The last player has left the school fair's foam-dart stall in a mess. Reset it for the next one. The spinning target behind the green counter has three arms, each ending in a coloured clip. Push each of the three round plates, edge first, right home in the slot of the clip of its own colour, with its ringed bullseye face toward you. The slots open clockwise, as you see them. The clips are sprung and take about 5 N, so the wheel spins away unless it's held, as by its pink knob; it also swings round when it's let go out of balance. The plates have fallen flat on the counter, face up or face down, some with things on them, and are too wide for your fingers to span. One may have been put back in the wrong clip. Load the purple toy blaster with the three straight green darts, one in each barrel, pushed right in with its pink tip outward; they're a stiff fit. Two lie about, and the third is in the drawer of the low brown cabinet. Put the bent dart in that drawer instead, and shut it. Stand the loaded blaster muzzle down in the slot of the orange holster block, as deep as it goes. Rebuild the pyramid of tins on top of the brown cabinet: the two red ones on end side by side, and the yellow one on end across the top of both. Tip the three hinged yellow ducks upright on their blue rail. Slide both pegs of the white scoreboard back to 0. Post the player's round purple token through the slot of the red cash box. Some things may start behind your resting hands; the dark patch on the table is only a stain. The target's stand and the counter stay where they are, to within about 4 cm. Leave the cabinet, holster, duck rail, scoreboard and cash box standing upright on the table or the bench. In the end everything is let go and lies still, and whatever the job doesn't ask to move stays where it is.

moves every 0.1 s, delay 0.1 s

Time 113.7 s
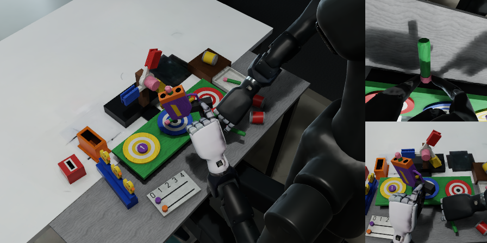C552 R538743438472594519452503413014e602667486 L512702429486498599489401496028e551752335

R509452475495496519491
R508451475495497520491
R507452474494496520491
R505453475495496519491
R502453475496496519491e513512502
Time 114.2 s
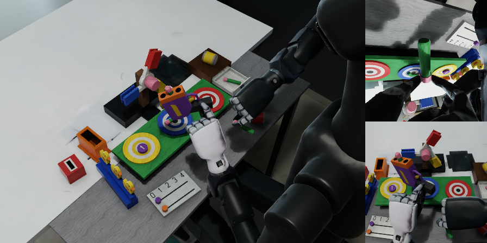C552 R540720424441580508462481410014e613664488 L512702429486498599489401496028e551752335

R496454476498496520491e506517501
R495462478498497518491
R490464479499496517491
R484457478500495520491
R478456480502495520491e477518495
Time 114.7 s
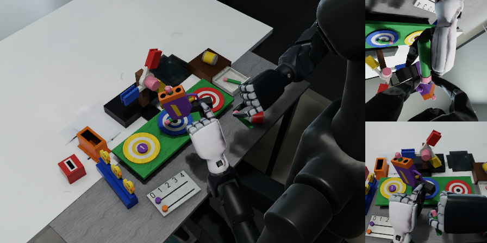C552 R536696413415553501478467408014e613668488 L512702429486498599489401496028e551752335

R475457480504495520491e473520494
R470467484504495518491
R465472486506494516491
R457466491508494518491
R452465493510493518491e462494487
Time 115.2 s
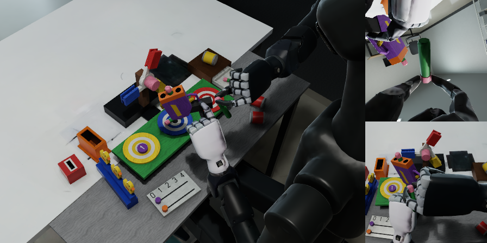C552 R521677408403523498495471404014e602671485 L512702429486498599489401496028e551752335

R454475499510494513491e467494487
R458485502509495508491
R461491503510495506491
R474491501507497505491
R474493503507497504491
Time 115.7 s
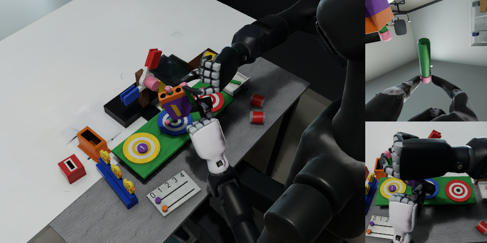C552 R501668411401506492507486401014e589667481 L512702429486498599489401496028e551752335

R471496504508495504491
R465496509509497504491
R473495504507498503491
R480499502505497502491
R485503502505497502491
